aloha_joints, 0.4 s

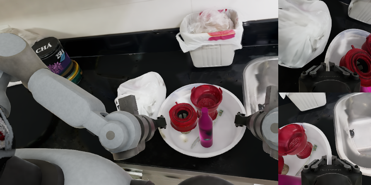R joints -152 15 91 135 111 -23 32, 367 -330 49, 59 14 -79, -10 -96 -25, 12. L joints 154 79 -96 -125 -143 -47 -77, 364 -79 52, 59 -15 -79, 10 -96 25, 10. Camera -47 -222 700, 62 28 -73, 13 -96 -26
[2.694, 1.371, -1.681, -2.176, -2.489, -0.812, -1.343, 0.10, -2.655, 0.268, 1.580, 2.350, 1.936, -0.408, 0.552, 0.12]

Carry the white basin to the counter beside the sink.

[2.696, 1.369, -1.678, -2.181, -2.488, -0.813, -1.345, 0.23, -2.658, 0.271, 1.577, 2.353, 1.934, -0.399, 0.555, 0.11]
